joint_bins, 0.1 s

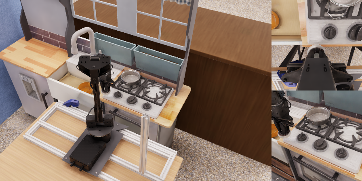R joints 28 -2 39 -1 54 28, 209 104 67, -3 -2 -100, -2 -100 2, 12. Camera -512 -405 905, 64 31 -70, 45 -89 1

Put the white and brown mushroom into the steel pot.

128 126 126 128 130 129 0
